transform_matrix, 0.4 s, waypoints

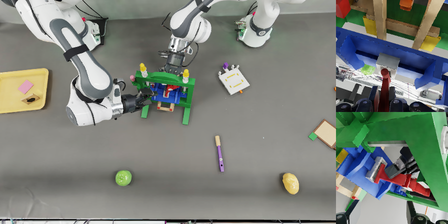R 481 -61 237, -41 71 -57, -28 50 82, 60. L 414 5 188, 78 -27 -56, 10 94 -32, 15. Camera 827 39 1061, -32 -4 -95, 0 100 -4
right matrix: -0.866 -0.285 -0.411 0.481 -0.500 0.499 0.708 -0.061 0.004 0.818 -0.575 0.237; gripper: 0.060
left matrix: -0.615 0.098 0.782 0.414 -0.197 0.942 -0.273 0.005 -0.763 -0.321 -0.560 0.188; gripper: 0.015

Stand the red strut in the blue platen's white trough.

right matrix: -0.867 -0.283 -0.410 0.481 -0.498 0.498 0.709 -0.061 0.003 0.819 -0.573 0.237
left matrix: -0.615 0.102 0.782 0.410 -0.194 0.942 -0.274 0.006 -0.765 -0.320 -0.559 0.188; gripper: 0.000
